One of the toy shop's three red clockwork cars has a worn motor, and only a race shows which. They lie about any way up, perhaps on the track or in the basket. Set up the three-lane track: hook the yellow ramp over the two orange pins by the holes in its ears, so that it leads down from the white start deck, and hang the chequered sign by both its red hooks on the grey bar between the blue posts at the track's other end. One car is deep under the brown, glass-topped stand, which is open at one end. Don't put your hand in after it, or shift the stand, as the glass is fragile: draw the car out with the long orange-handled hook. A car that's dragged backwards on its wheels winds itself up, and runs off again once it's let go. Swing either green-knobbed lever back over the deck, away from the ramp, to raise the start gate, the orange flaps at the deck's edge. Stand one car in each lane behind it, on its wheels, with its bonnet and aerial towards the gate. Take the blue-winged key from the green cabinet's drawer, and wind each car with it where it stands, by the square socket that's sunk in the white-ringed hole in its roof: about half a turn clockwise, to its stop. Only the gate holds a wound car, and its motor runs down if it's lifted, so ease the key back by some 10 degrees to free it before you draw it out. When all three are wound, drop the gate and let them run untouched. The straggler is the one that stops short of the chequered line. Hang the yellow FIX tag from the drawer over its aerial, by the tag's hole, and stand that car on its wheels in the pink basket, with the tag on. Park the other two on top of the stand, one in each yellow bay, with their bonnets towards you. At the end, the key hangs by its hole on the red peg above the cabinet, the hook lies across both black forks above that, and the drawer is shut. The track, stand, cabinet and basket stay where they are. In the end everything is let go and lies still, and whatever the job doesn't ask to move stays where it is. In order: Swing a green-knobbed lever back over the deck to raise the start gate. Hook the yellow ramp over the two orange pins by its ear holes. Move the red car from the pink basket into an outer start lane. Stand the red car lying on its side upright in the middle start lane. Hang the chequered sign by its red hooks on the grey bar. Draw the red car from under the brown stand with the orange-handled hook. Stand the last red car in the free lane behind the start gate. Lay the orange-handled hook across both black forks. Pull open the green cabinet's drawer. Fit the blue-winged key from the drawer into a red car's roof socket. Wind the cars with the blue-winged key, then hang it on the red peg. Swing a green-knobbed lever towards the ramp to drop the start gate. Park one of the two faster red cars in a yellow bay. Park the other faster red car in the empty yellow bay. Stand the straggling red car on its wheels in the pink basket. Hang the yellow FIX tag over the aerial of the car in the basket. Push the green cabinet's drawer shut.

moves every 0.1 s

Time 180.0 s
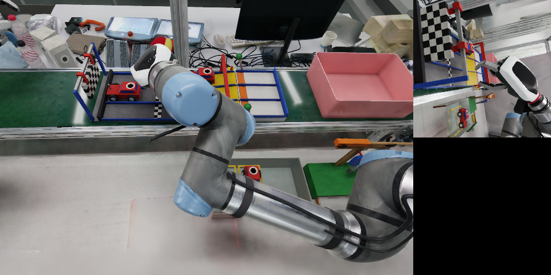C559 R469631366501600503451498587046 L377590388598484512488500599054

R500500500500500500505
R500500501500500500505
R500501499500500500505
R500500500500500500505
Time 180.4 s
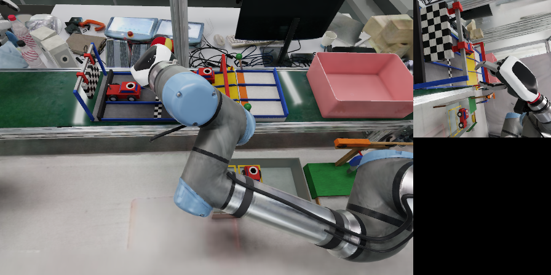C559 R469632366501600503451498587046 L377590388598484512488500599054

R500499500500500500505
R499500499500500500505
R500500500500500500505
R500499501500500500505
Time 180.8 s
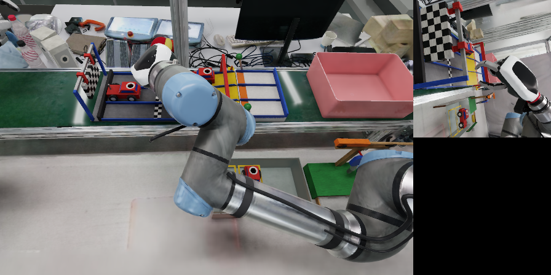C559 R469631367501600503451498587046 L377590388598484512488500599054

R499500499500500500505
R500500500500500500505
R501500501500500500505
R500501499500499500505
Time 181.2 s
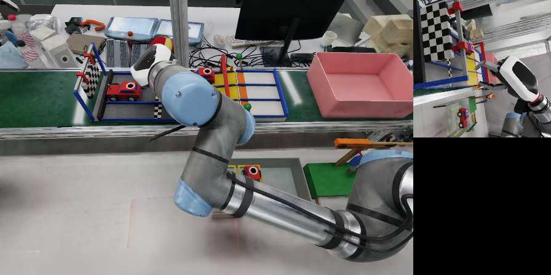C559 R469631366501600503451498587046 L377590388598484512488500599054

R500500500500500500505
R501500501500500500505
R500500500500500500505
R500500500500500500505
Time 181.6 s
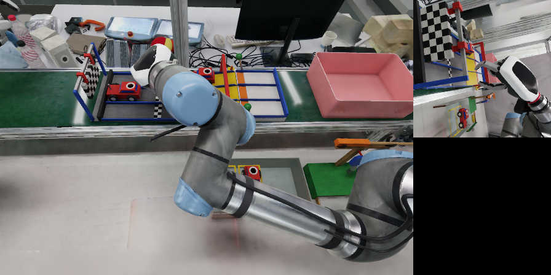C559 R469631366501600503451498587046 L377590388598484512488500599054

R500500501500500500505
R500501500500500500505
R500500500500500500505
R477499514500510500506
